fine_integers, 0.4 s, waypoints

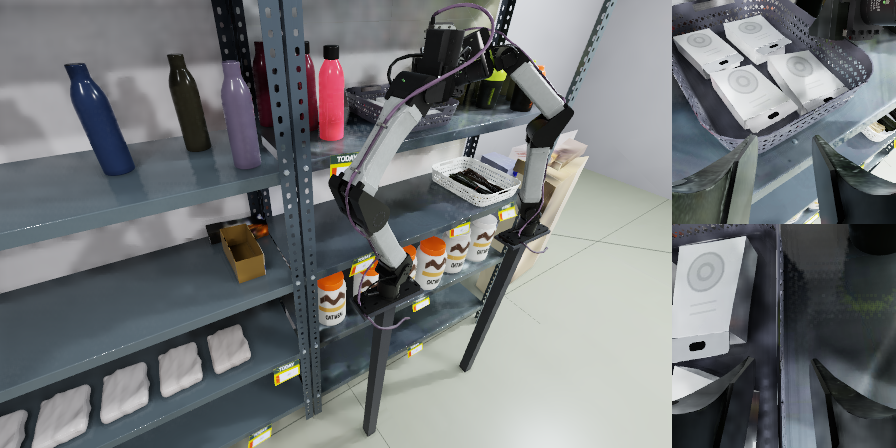R 339 -83 441, 92 6 -38, -4 -96 -26, 39. L 151 139 517, 81 -58 -4, -58 -81 3, 39. Camera -483 745 699, 72 -39 -58, -48 -88 0
33865,-8292,44140,-24395,2739,-16240,3856,15050,13910,51674,19033,-5773,18179,3932

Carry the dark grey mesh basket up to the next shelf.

31933,-8716,45909,-24085,1168,-16818,3948,14953,14091,50914,19322,-6391,18143,3943
